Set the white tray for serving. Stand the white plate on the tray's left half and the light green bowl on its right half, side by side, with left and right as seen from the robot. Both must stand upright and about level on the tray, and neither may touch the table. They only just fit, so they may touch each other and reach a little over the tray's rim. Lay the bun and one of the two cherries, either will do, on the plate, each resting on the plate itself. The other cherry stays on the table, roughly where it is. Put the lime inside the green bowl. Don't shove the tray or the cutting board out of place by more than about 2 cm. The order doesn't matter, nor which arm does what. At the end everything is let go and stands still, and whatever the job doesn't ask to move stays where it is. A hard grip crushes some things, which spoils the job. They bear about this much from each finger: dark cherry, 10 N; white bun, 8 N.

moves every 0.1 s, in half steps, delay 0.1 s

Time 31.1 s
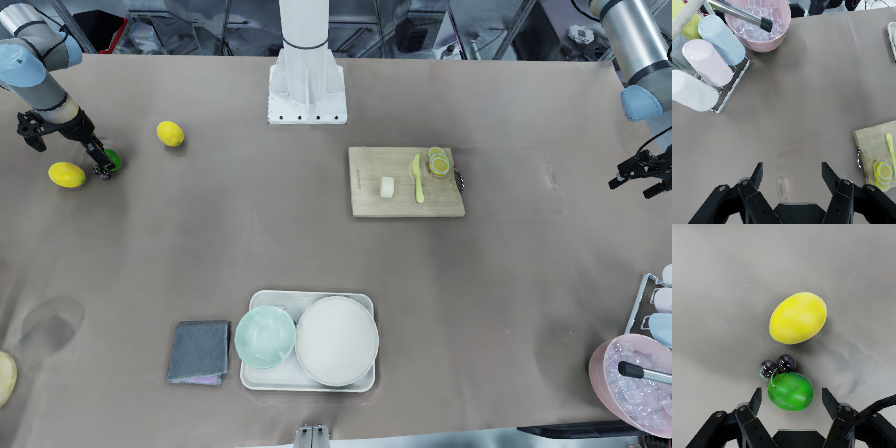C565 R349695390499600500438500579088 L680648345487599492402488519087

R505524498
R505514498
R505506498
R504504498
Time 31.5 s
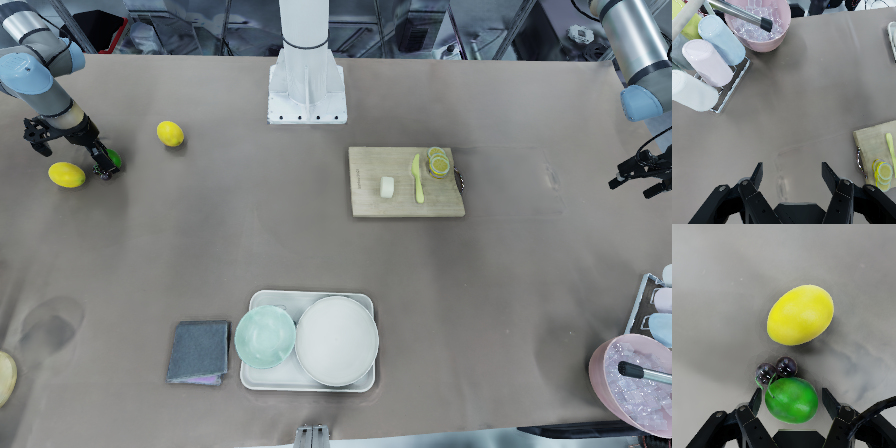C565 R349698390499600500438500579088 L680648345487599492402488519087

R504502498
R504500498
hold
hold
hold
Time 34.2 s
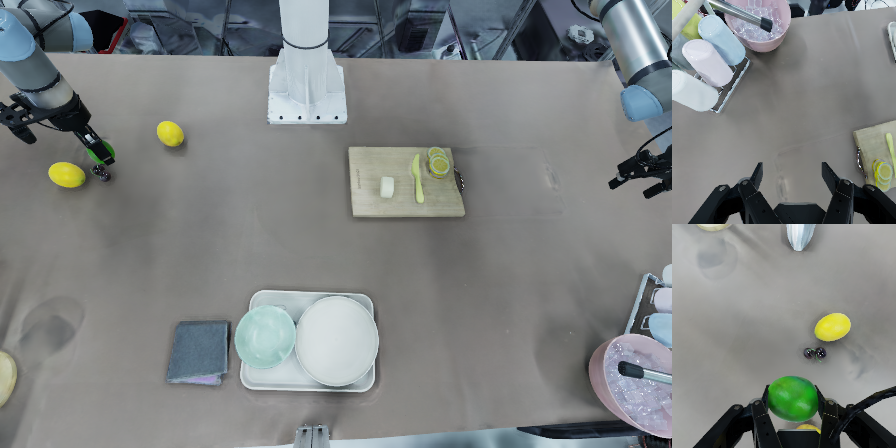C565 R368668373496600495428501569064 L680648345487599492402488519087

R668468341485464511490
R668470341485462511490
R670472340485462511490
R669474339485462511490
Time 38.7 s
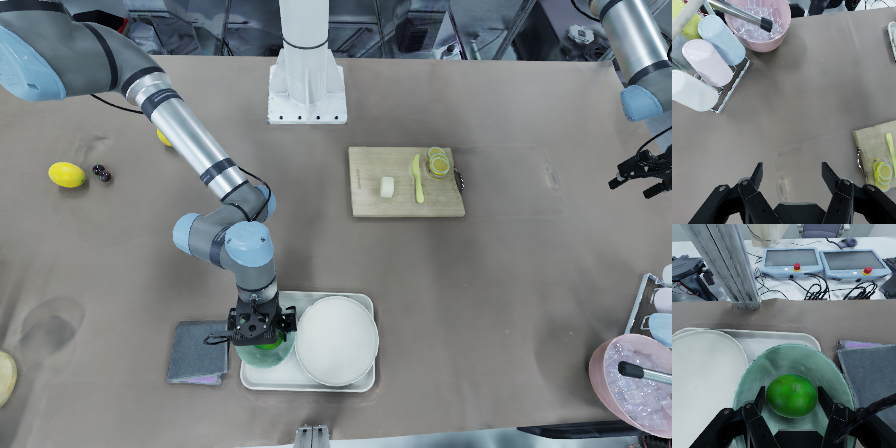C565 R474695268502590456400500496079 L680648345487599492402488519087

R499432518 L440506522494498501464
R490402528 L407510532491496500490
R475368548501500502468 L366514548487494499478
R457342562501500502468 L331518559484494498494
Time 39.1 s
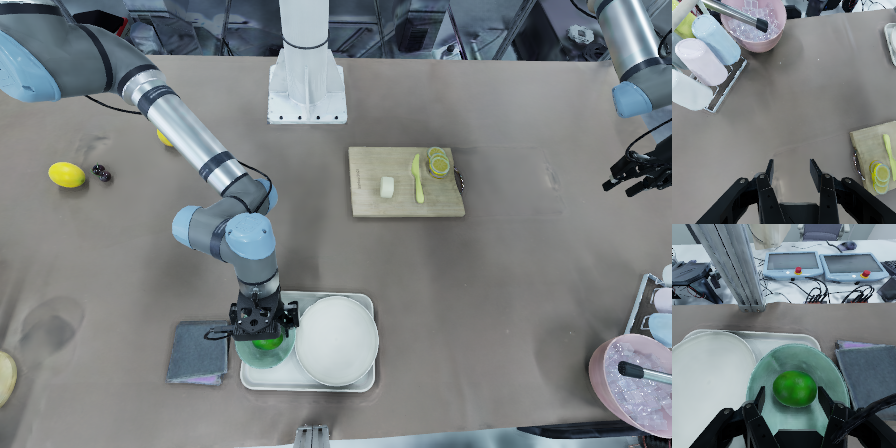C565 R475689270502590456400500496079 L674649347487599490402489518054

R425356587505490502468 L307522567481492497500
R395374609510482502490 L290522574480492498500
R361410626515474504475 L283524578478490499500
R338438639517470504490 L279524579476490500500
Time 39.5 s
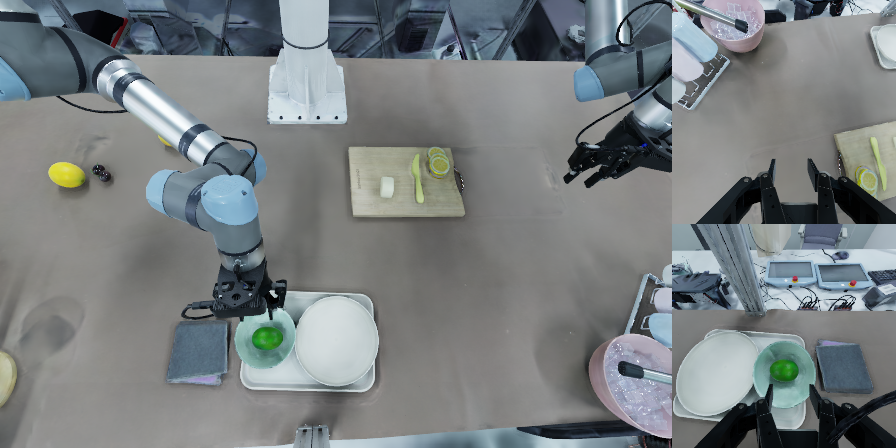C565 R469672279503591458400500492052 L653652354489598482402492516051

R323460645518466505500 L277526580476490500500
R314472649518466505500 L277528578476490500500
R310480651518466505500 L277530580478492499500
R309482653519466505500 L277532580480492498500
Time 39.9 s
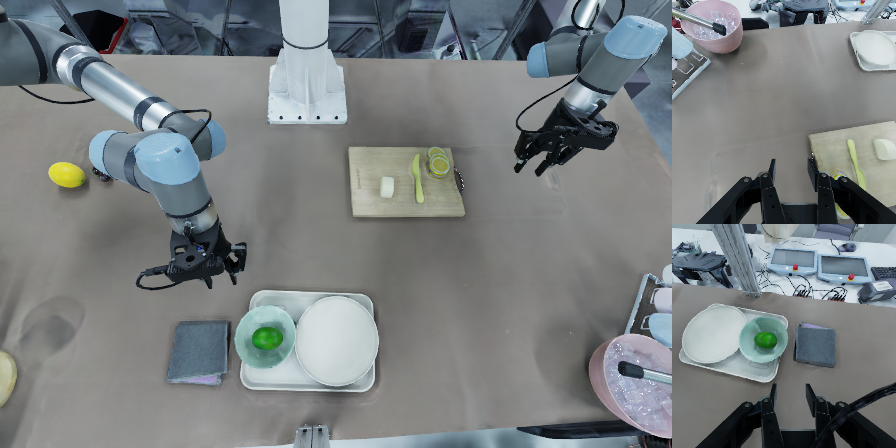C565 R449666296506593465402499479047 L627655363491596473401494512051

R309486653519466505500 L277534580480492498500
R309488653519466505500 L278538582480492498500
R309492653518464505500 L278540582480492498500
R309494653518464507500 L278542582480494498500
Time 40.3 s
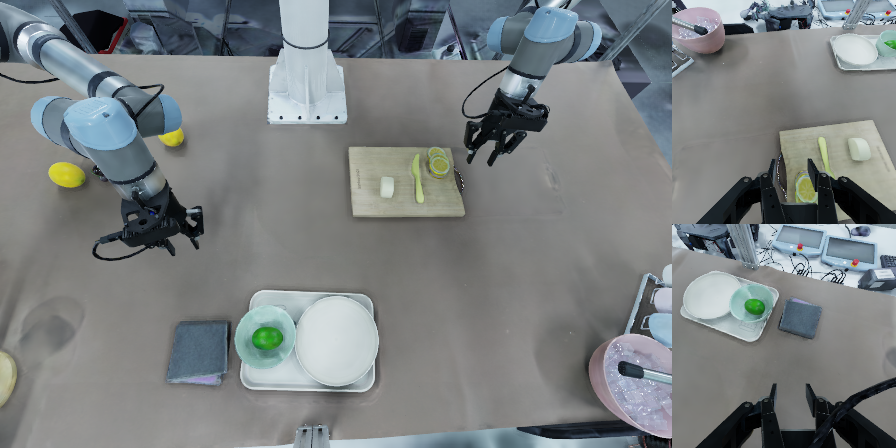C565 R427665315509596474406499465047 L600660372494593464400497509051

R311496652517464508500 L286544579480494498500
R311496652517466510500 L295544575480494498500
R311500652516466511500 L314546564481494497500
R311502652516466511500 L333548553481494497500
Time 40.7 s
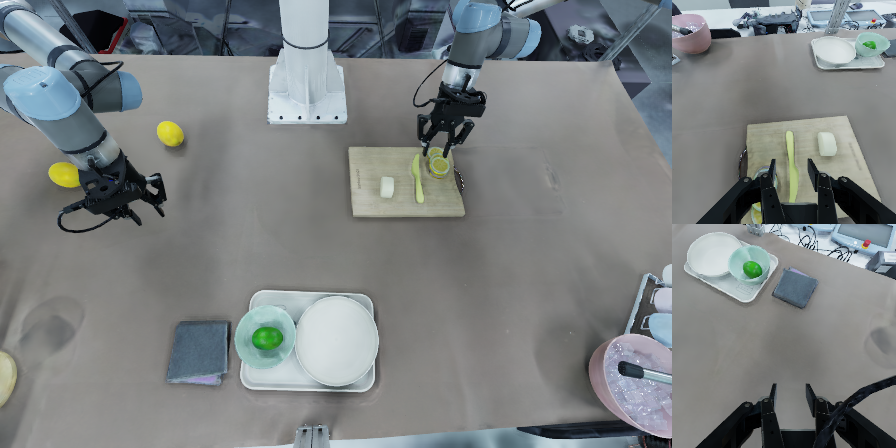C565 R404665333509598482413499451047 L575666381496590456400499507051

R311504652516466511500 L367552534486496497500
R312506654516464511500 L397558519490496498500
R314508653514464511500 L433552505
R315510651514464511500 L459546496
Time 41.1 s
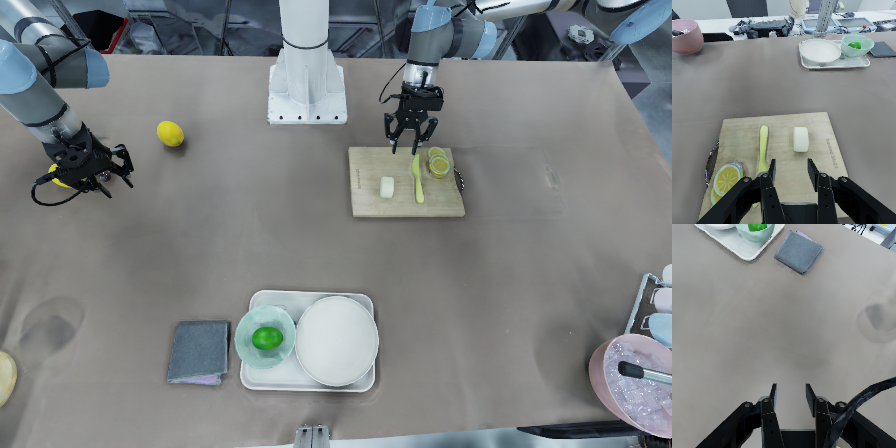C565 R382666351506599490421499439047 L558672386498587451400500505051

R328516641514466511500 L478532494
R339524631514466511500 L489520496
R362542613513472510500 L495510498
R381560598510478507500 L497506499
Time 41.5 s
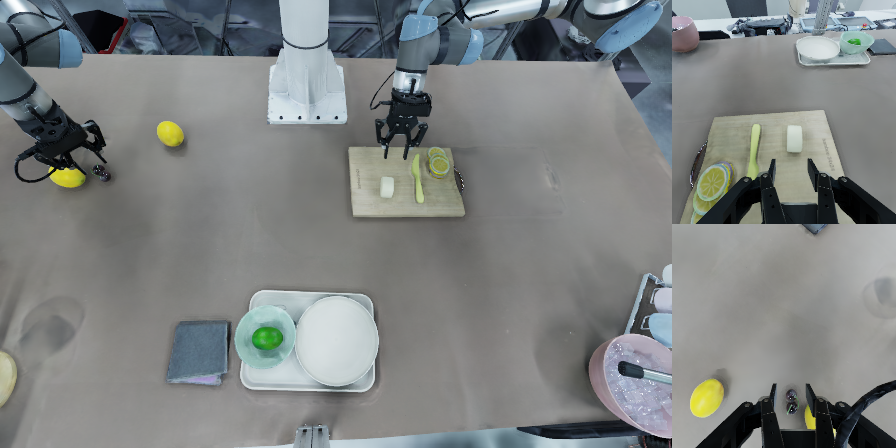C565 R361668368503600496430499428047 L554676385498587450400500504051

R416574572507486506500
R438586549503492503500
R463574529
R477562517
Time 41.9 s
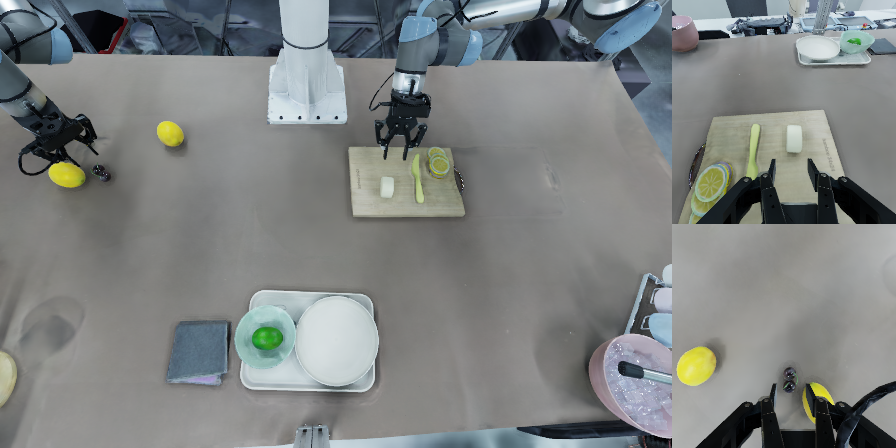C565 R350676377500600499436500423047 L554676385498587450400500504051

R486542508
R489526505
R493514503
R495506502
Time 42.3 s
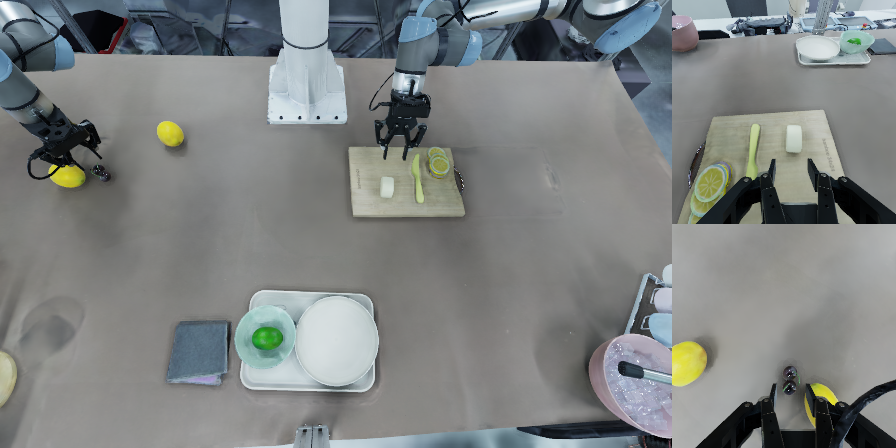C565 R349682379500600500436500423047 L554677385498587450400500504051

R496504502
hold
hold
hold
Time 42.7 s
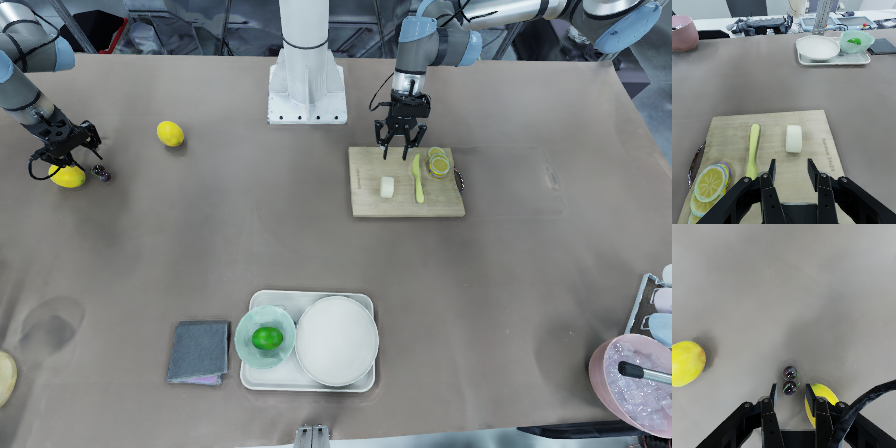C565 R348682379500600500436500423047 L554677385498587450400500504051

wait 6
L496502491500502500500
L492504482
L485514461500506500500
L481524443500508500500
L482542438500508500500
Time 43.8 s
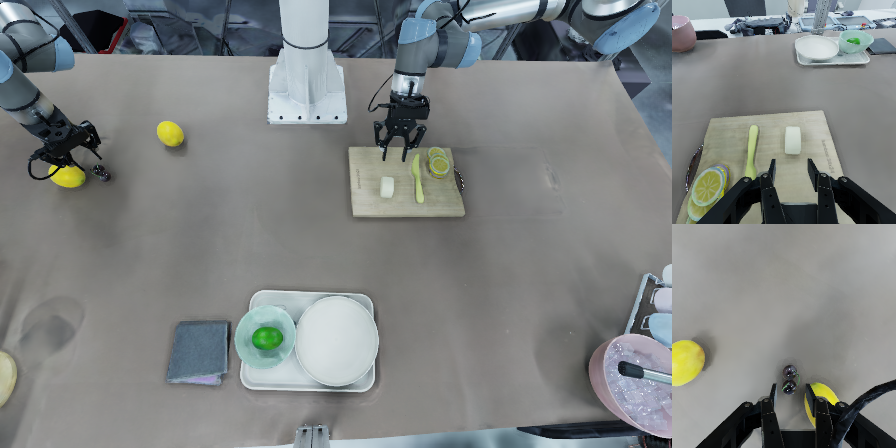C565 R348682379500600500436500423047 L553677383498587450400500505051

L486556438
L491562445
L494564450
L496558460
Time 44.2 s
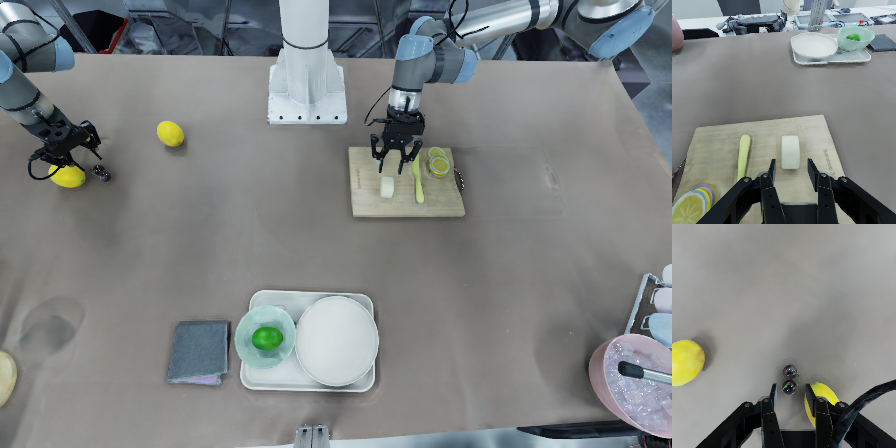C565 R348682379500600500436500423047 L551683377496587450400500508051

L498552466
L499542472
L499534477
L499522483
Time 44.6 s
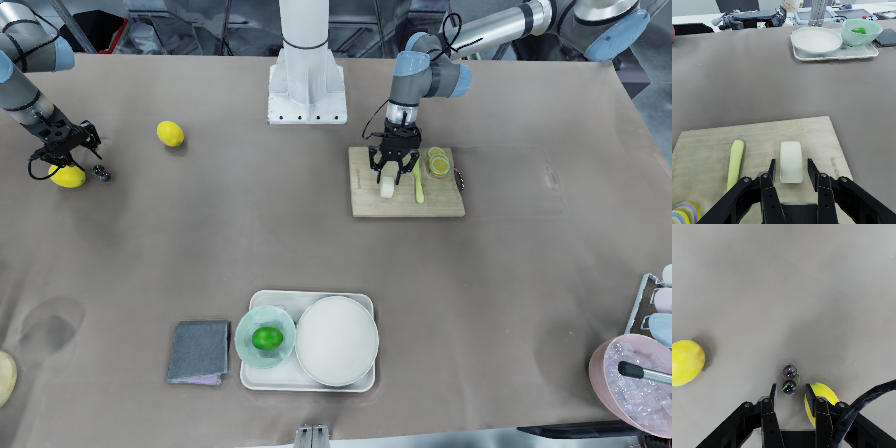C565 R348682379500600500436500423047 L550689373496587450400500508051

L500514489
L501508493
L502504495
L500502496
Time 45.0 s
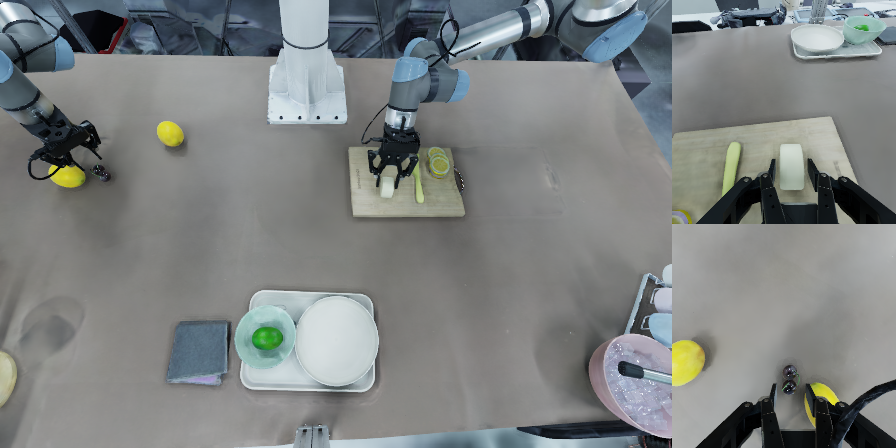C565 R348682379500600500436500423047 L550691371496587450400500508051

hold
hold
hold
hold
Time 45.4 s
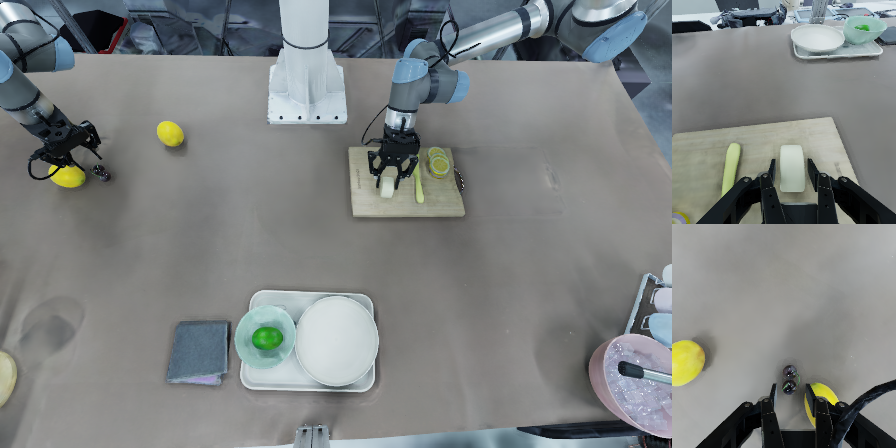C565 R348682379500600500436500423047 L550692371496587450400500508051

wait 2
L501500502500500500475
L503500501500500500475
L503500501500500500475
hold
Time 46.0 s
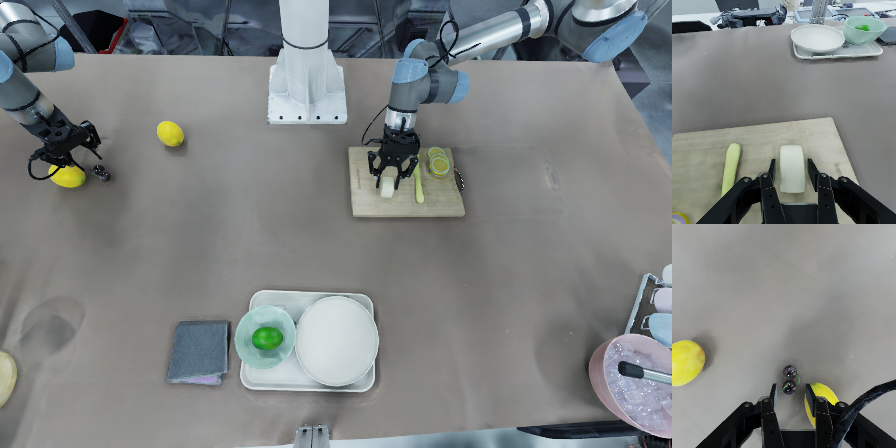C565 R348682379500600500436500423047 L550692371496587450400500508044

L501490502500500500489
L501478502
L499454507
L501434513
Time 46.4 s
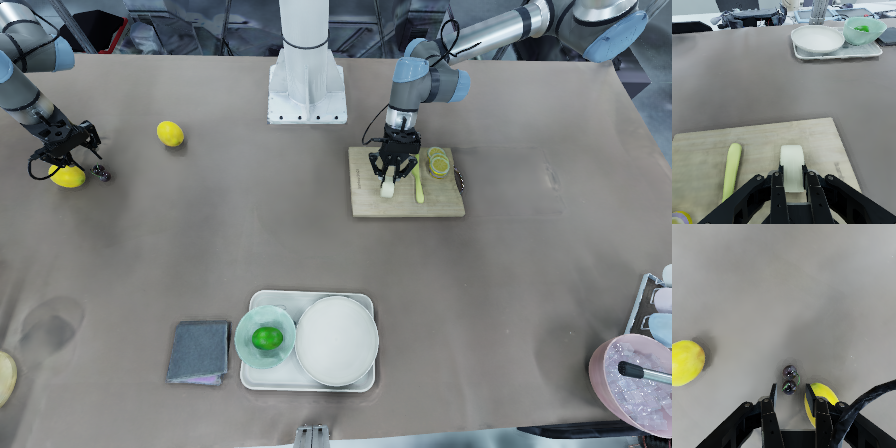C565 R348682379500600500436500423047 L551691371496587450400500508026

L502414519
L503402523
L502404525
L501412523
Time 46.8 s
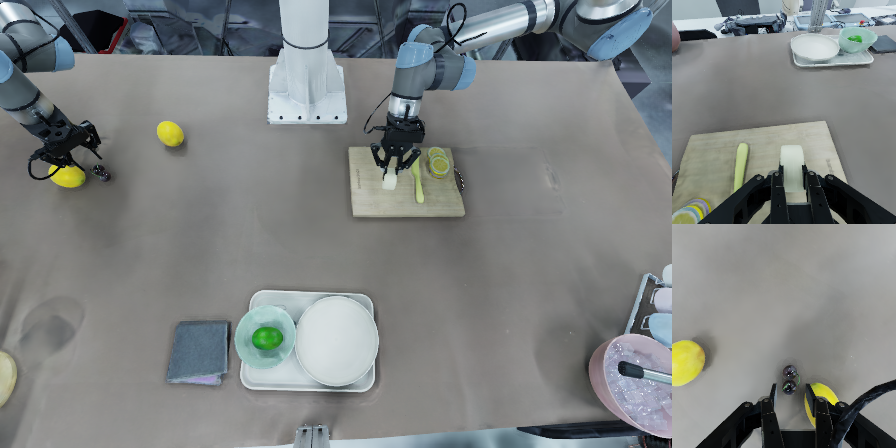C565 R348682379500600500436500423047 L551681373496587450400500508026

L503430521
L501448517
L500468511
L501482506
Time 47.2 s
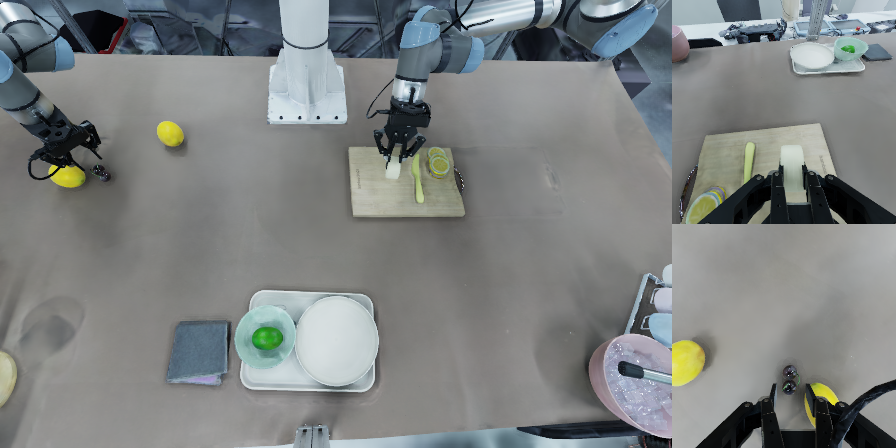C565 R348682379500600500436500423047 L551672375496587450400500508026

L500490504
L499496503
hold
hold
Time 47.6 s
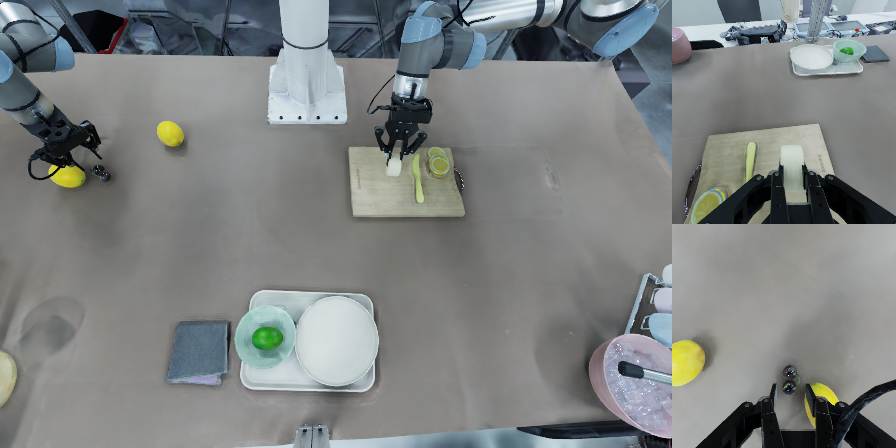C565 R348682379500600500436500423047 L551670376496587450400500508026

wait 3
L496500486
L493498475
L481496436
L475494402
L461492356
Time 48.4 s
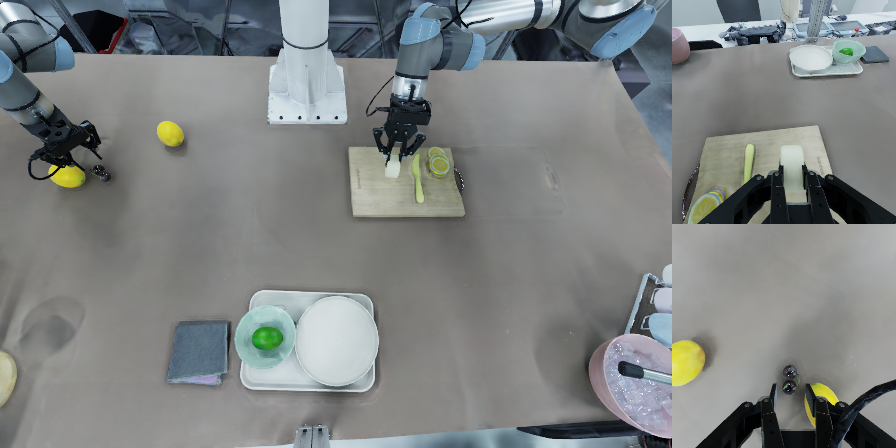C565 R348682379500600500436500423047 L550670373496587450400500508026

L450490321
L443488294500498500500
L438488278
L436488268
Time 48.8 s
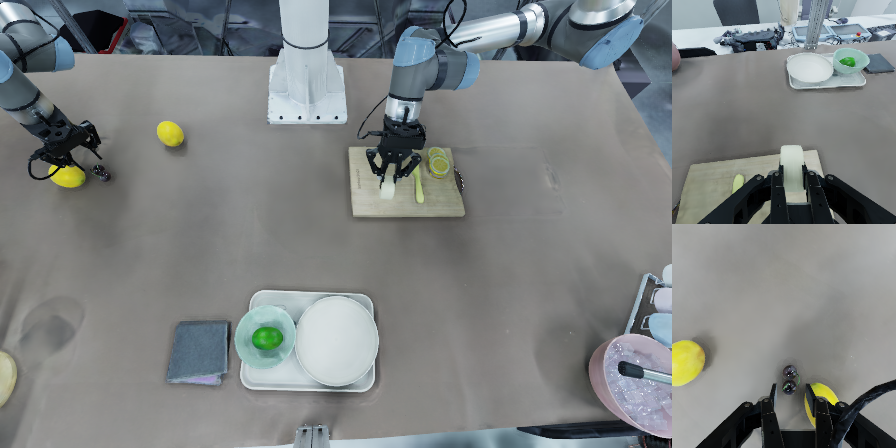C565 R348682379500600500436500423047 L544670354496587450400500508026

L434488265
L433492263
L433494263
L433496263
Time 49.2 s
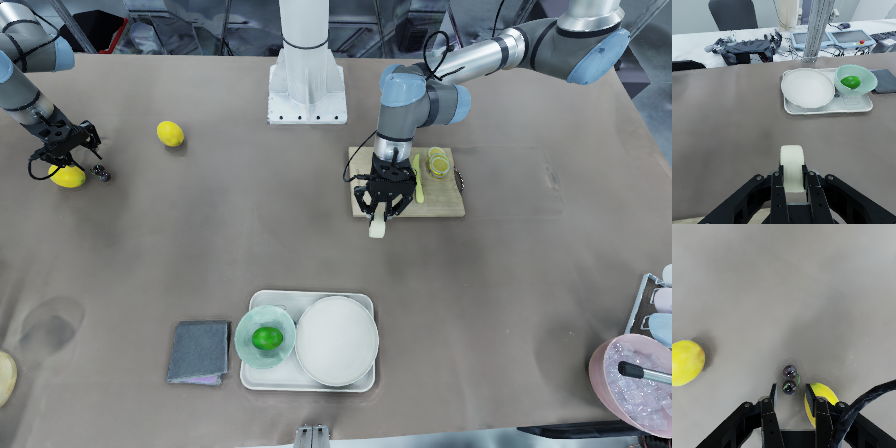C565 R348682379500600500436500423047 L536669327497587450400500508026

L436500264
L438508274
L443514285500498500500
L453530313
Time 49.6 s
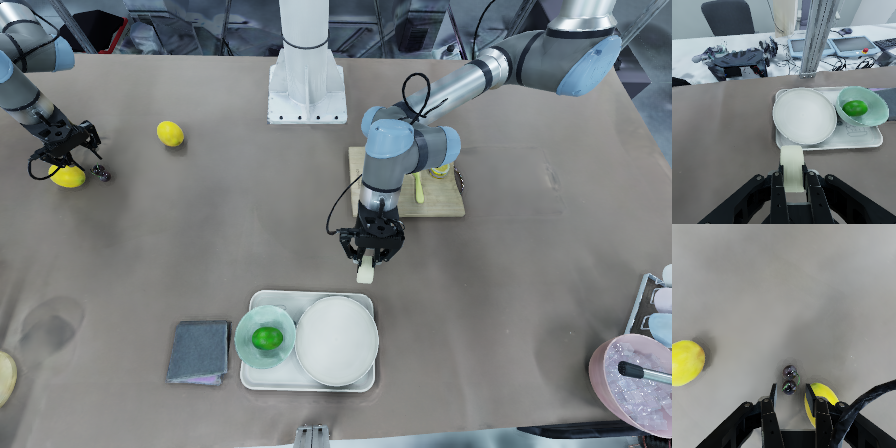C565 R348682379500600500436500423047 L527670299497587450400500507026

L461546340
L473566379
L485584411
L492590438
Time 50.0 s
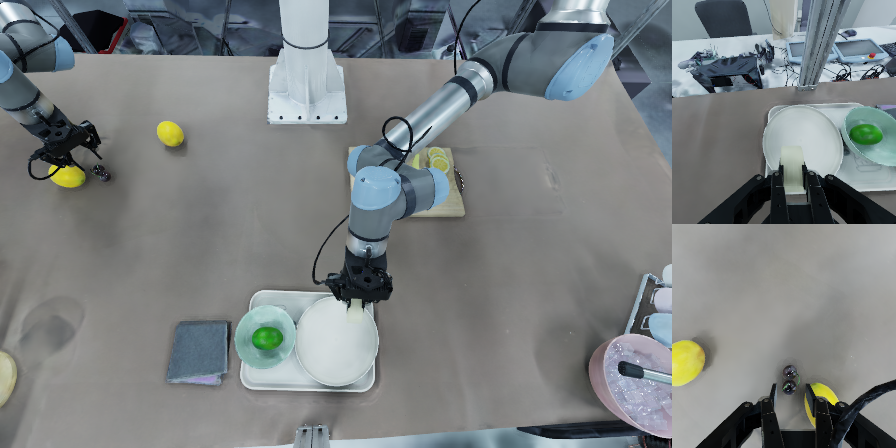C565 R348682379500600500436500423047 L522676280497587451400500507026

L498592455
L501580467
L499570478
L498554486
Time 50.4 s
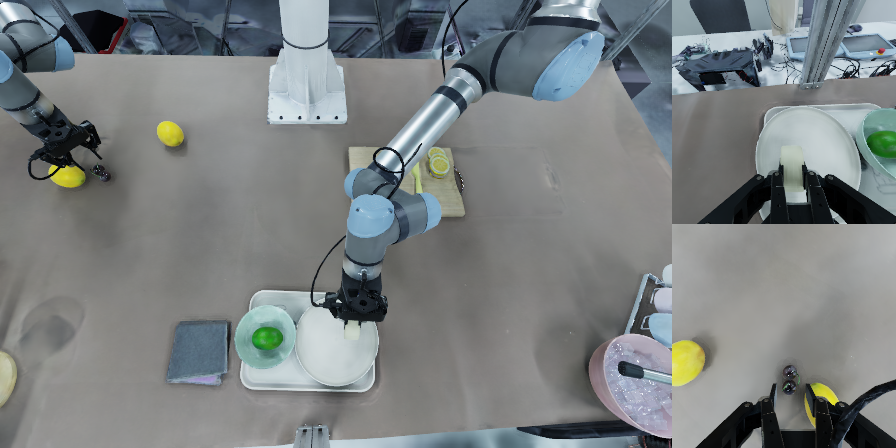C565 R348682379500600500436500423047 L521686273497587450400500507026

L499542487
L499528492
L498518496
L499510498500500500517
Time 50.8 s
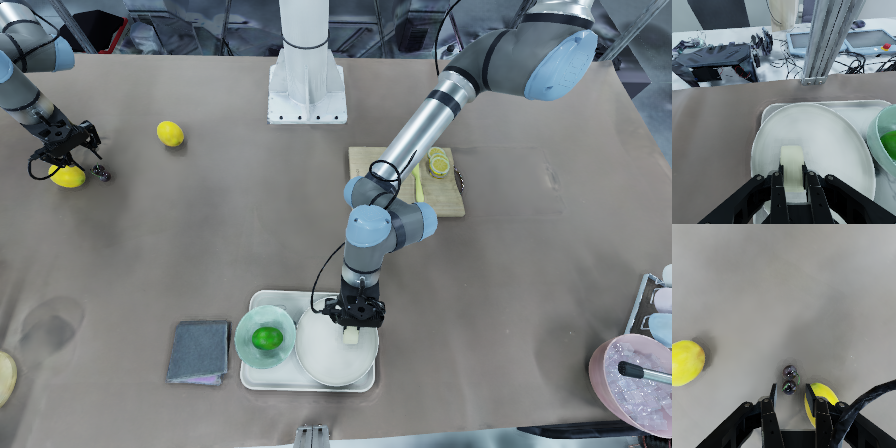C565 R348682379500600500436500423047 L521692272497587450400500507026

L499506498500500500517
L499504498500500500517
L499502498500500500517
hold
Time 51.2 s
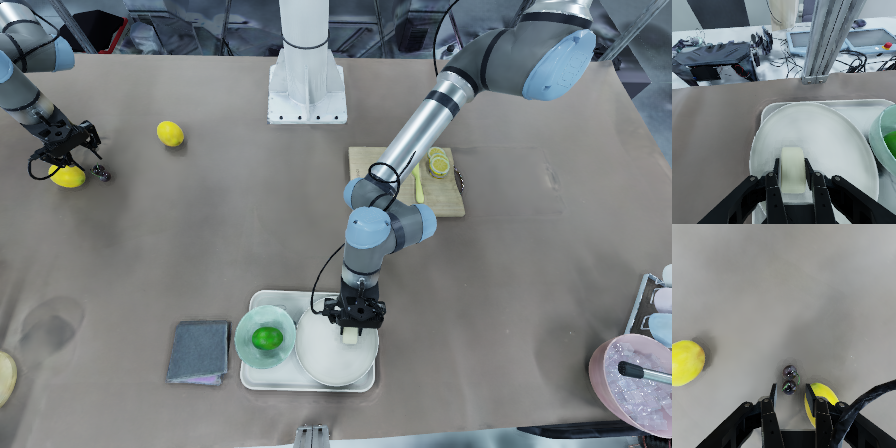C565 R348682379500600500436500423047 L521693271497587450400500506042

hold
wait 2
R501510497 L501488506
R503520497 L500478511
R506542493 L502448525
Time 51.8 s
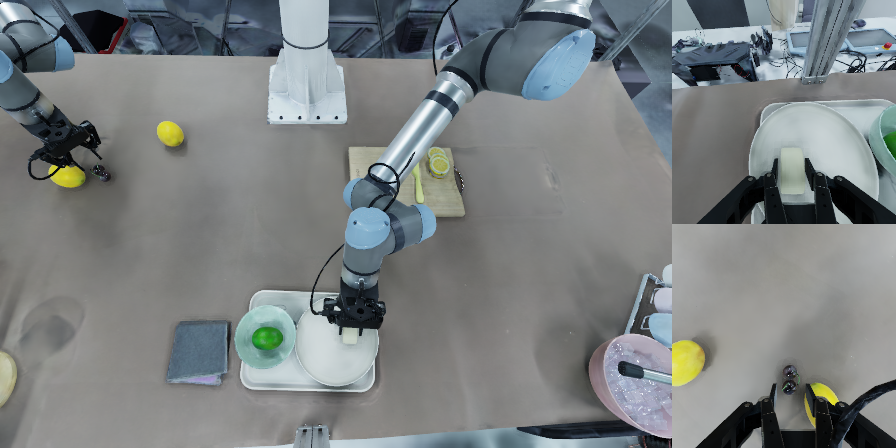C565 R348683379500600500436500423047 L521692271497587450400500507044

R508562492 L507424536
R508570492 L524392555500500500540
R507574495 L539368568500500500540
R505564498 L578366577500500500540
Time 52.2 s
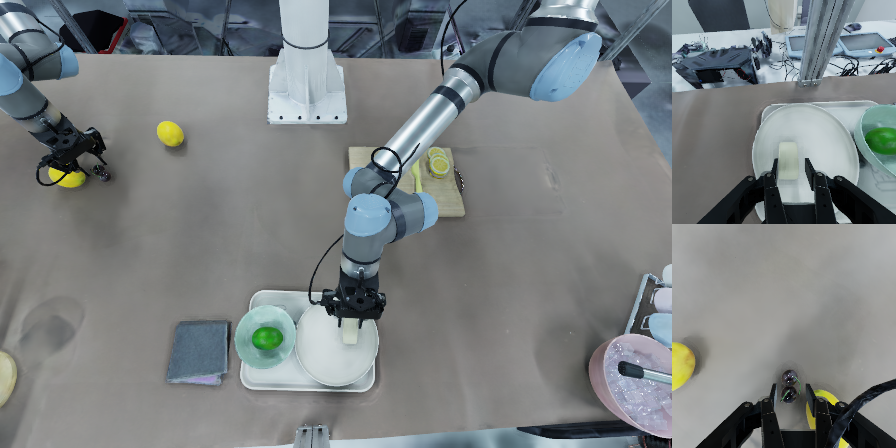C565 R348689378500600500436500423047 L521685276497587451400500507044

R504556498 L610374587500500500540
R502544499 L645394592500500500529
R502536499 L669412592500500500514
R502524499 L676430589
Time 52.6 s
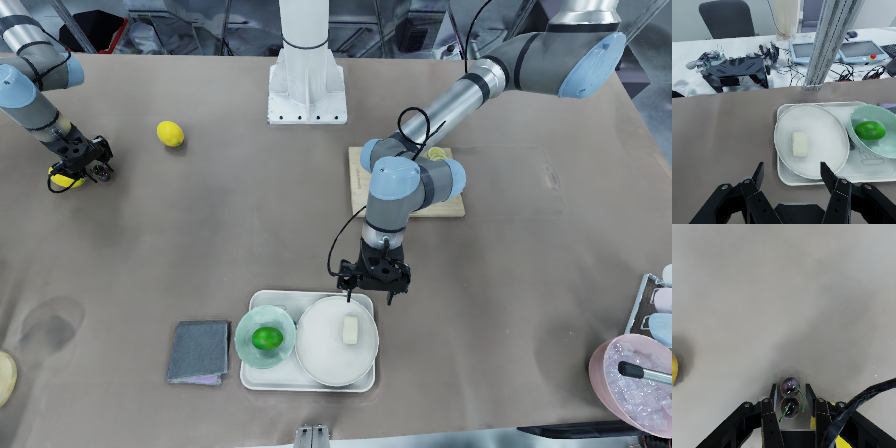C565 R348696378500600500436500423047 L532670285496587451400500507084

R502516499 L678440583
R502508499 L664450575
R502504499 L650456568
L625464557
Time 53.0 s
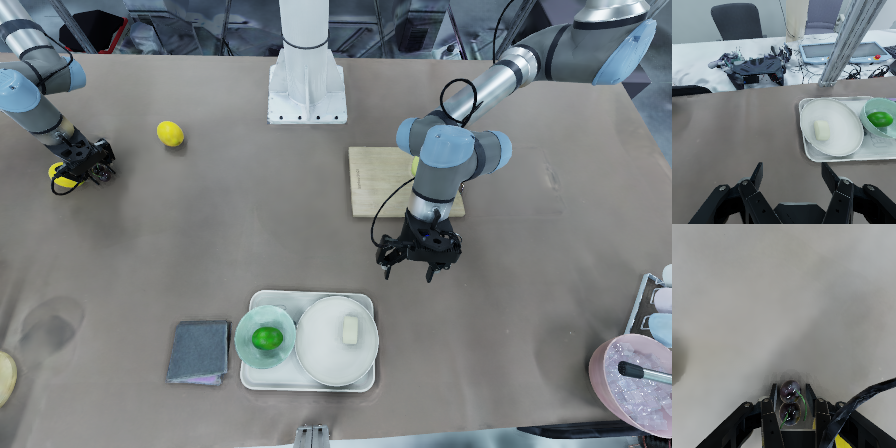C565 R348698378500600500436500423047 L552663295496587451400500507087

L606468548
L581476535
L561482526
L540488515
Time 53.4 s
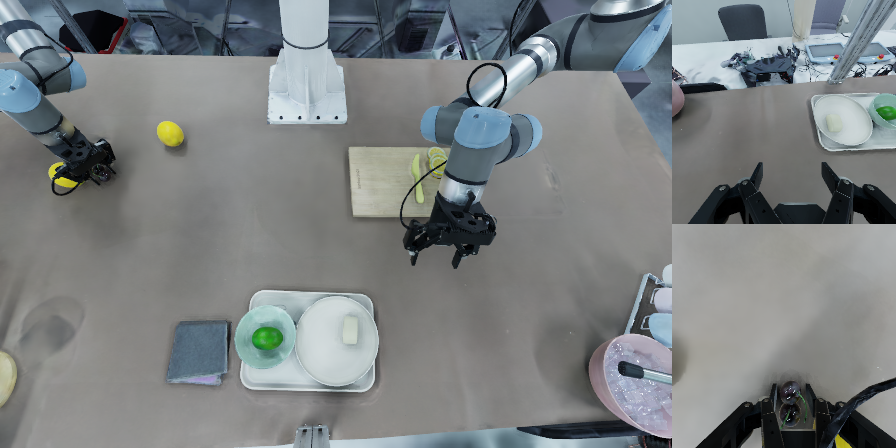C565 R349698378500600500436500423047 L564659302496587451400500507087

L526492508
L517494504
L512494501
L509496500
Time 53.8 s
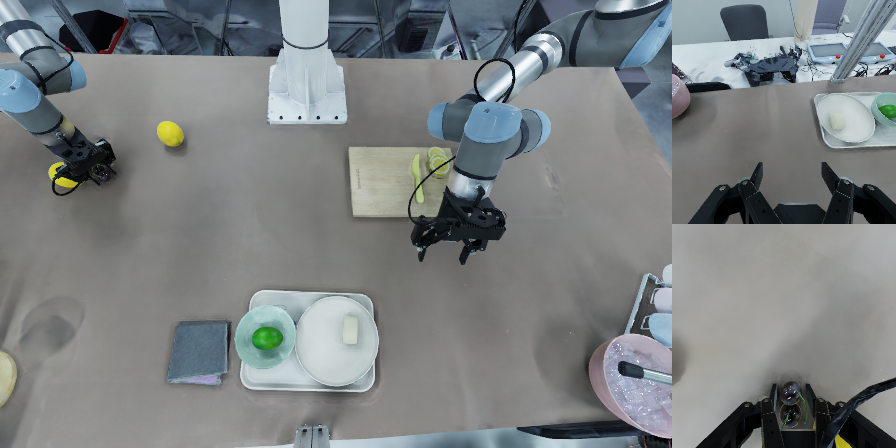C565 R349698378500600500436500423047 L568658303496587451400500507087

L506496499
L504498500
hold
hold
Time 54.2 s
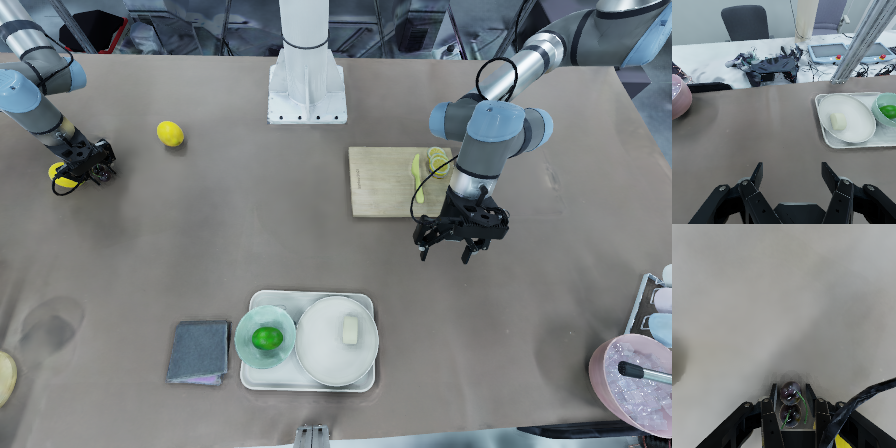C565 R349698378500600500436500423047 L569658303497587450400500507087

hold
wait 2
R500500500500500500484
R501500502500500500484
R501500502500500500484
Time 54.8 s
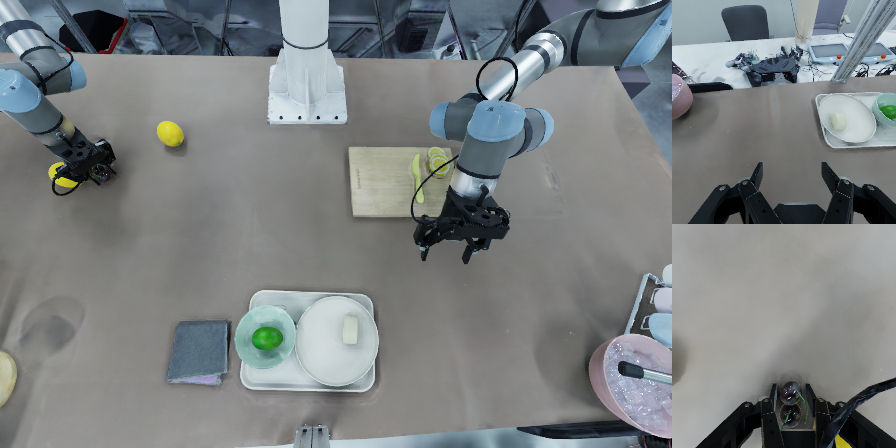C565 R349698378500600500436500423047 L569658303497587450400500507087

hold
R500490500500500500490
R500480500
R498454501
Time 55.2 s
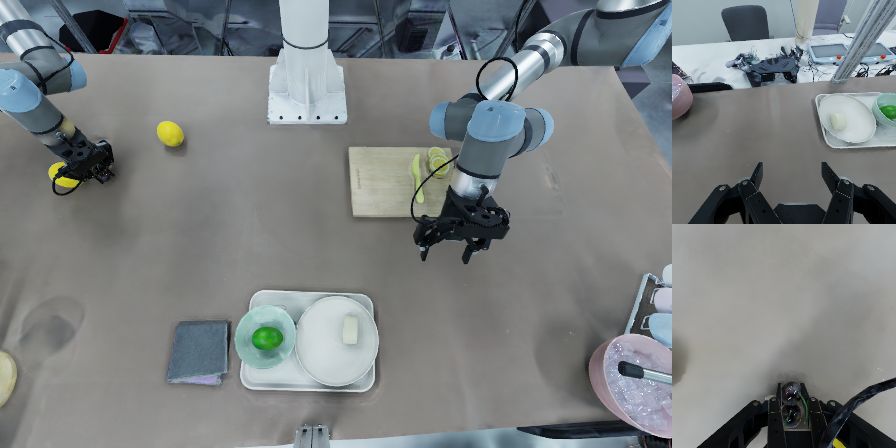C565 R349698378500600499436500423031 L569658303497587450400500507087

R497430499
R498408501
R498394501
R498396501
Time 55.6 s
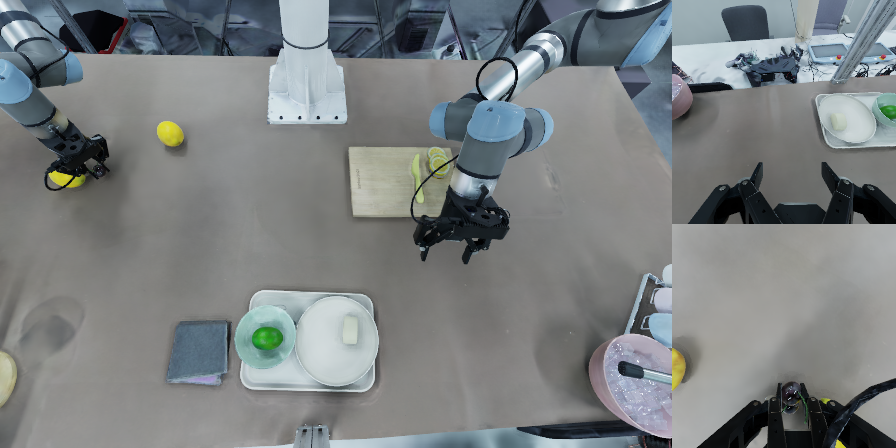C565 R349691378500600499436500423031 L569658303497587450400500507087

R498404501
R498424501
R498442501
R498462501
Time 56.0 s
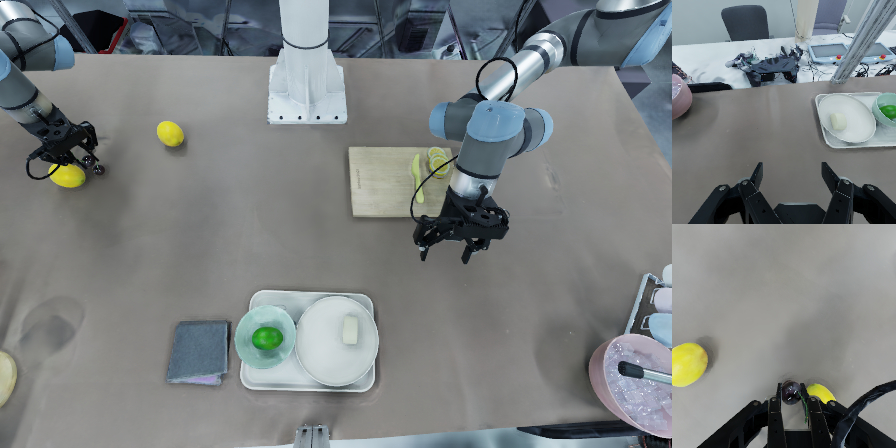C565 R349679378500600499436500423031 L569658303497587450400500507087

R500478500
R499488498
R499494498
hold
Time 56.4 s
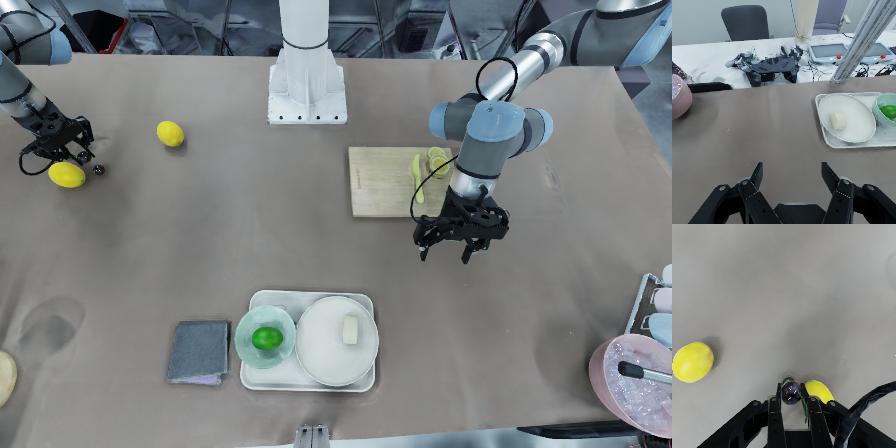C565 R349676378500600499436500423031 L569658303497587450400500507087

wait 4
R509492496
R518484490
R547464473
R572446455
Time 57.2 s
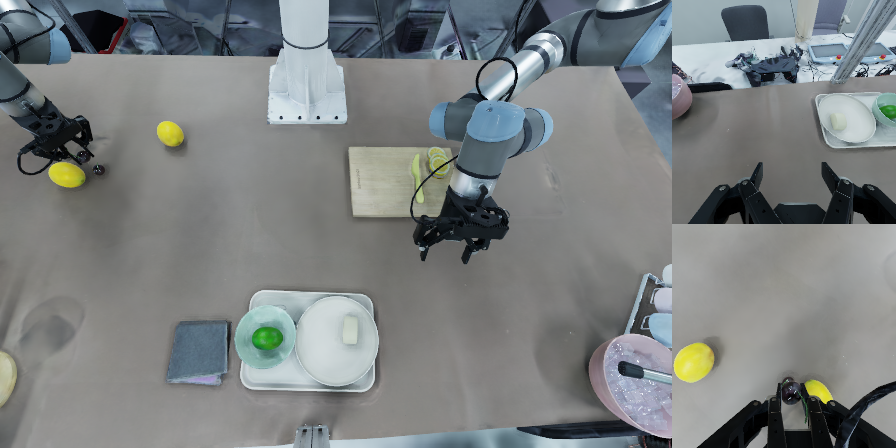C565 R350675377500600500436500423031 L569658303497587450400500507087

R612438431497506497500
R645438413493510494500
R672450399490516491500
R689464389488520488500
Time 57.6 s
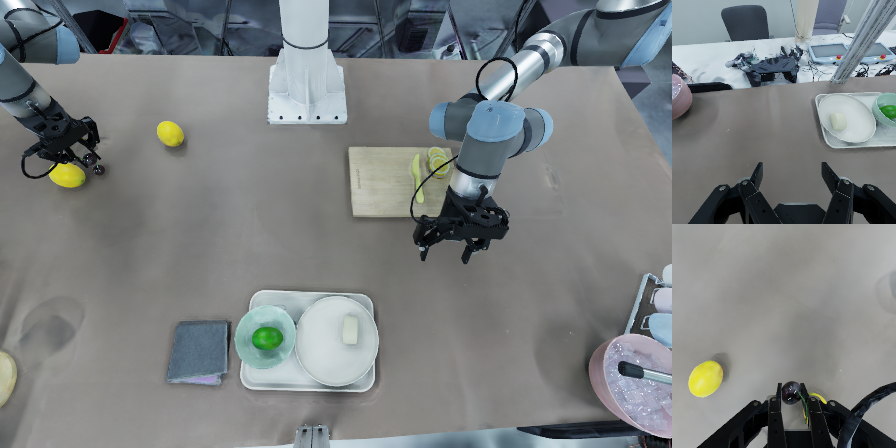C565 R361668370501600499435500424031 L569658303497587450400500507087

R698474385485522487500
R704484382485522487500
R704488382485522487500
R706490382485522487500
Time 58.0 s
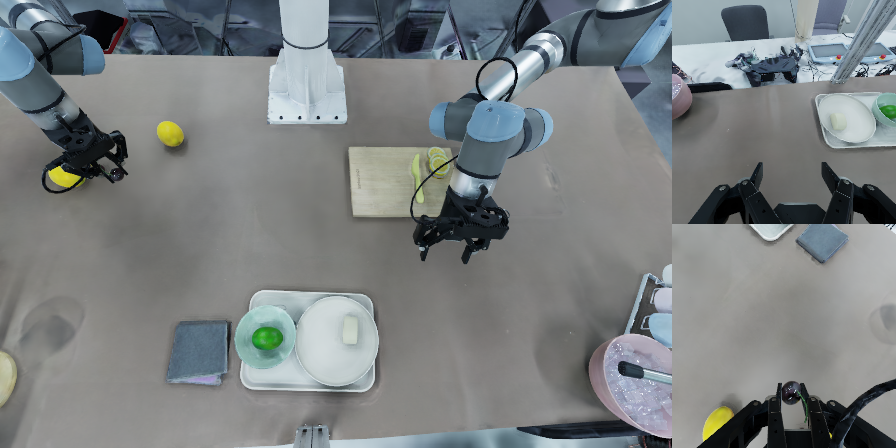C565 R384665356506600492429499430031 L569658303497587450400500507087

R708492381485524487500
R708494383485524485500
R708496383485524485500
R708496383483524486500
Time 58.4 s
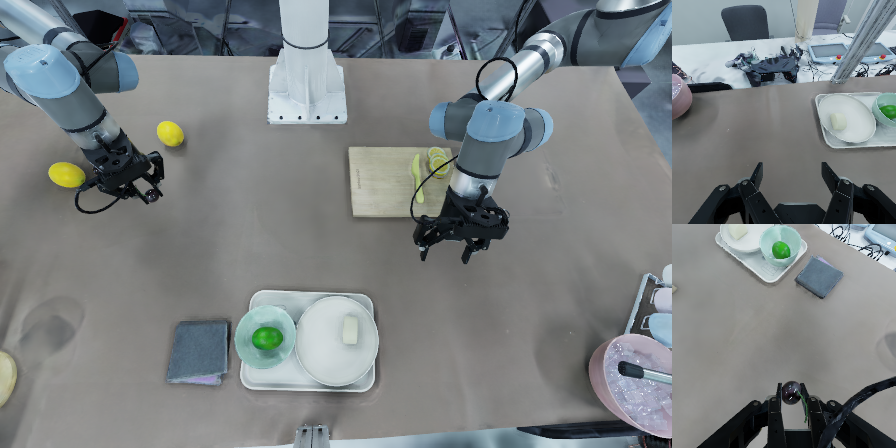C565 R409663342511598485422499437031 L569658303497587450400500507087

R710498382483524486500
R710498382482524488500
R709500380482524488500
R710502382481524491500
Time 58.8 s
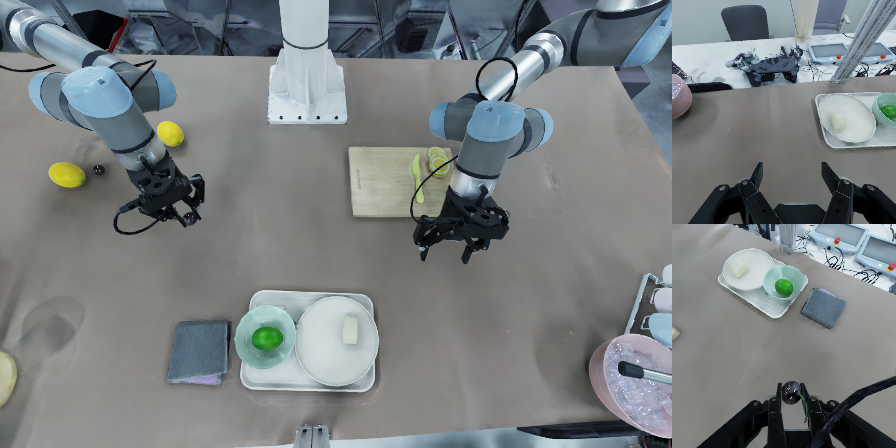C565 R433663327514596477416499445031 L569658303497587450400500507087

R710504382481522491500
R710504382481522491500
R708504383481522491500
R708506383481524491500
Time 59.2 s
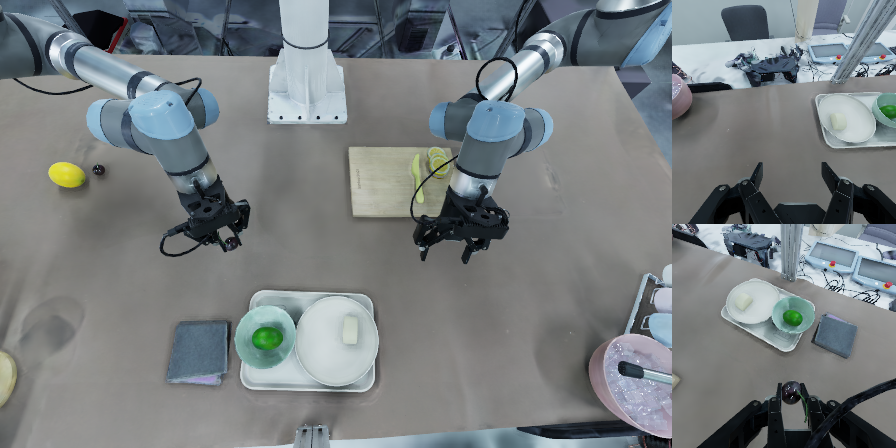C565 R458663313515594468411499454031 L569658303497587450400500507087

R707508383480524489500
R703510385480524489500
R687524394481522491500
R671536401483520490500
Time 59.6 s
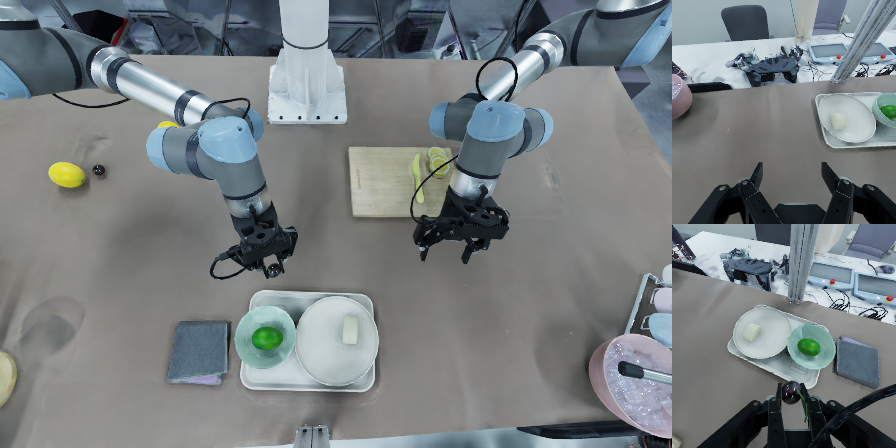C565 R482664298515590459407499463031 L569658303497587450400500507087

R638562416489516494500
R608586427491510495500
R575604443497506497500
R550616454
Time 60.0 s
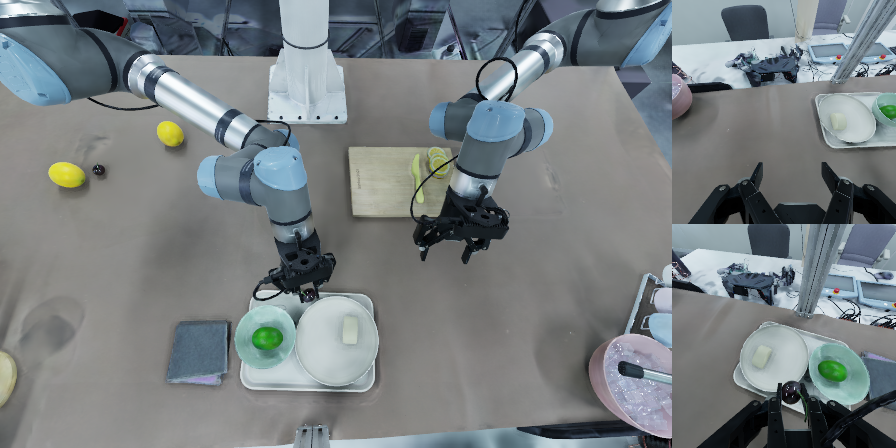C565 R499671287515587453405500470031 L569658303497587450400500507087

R533614466
R521608473
R515590480
R511574486
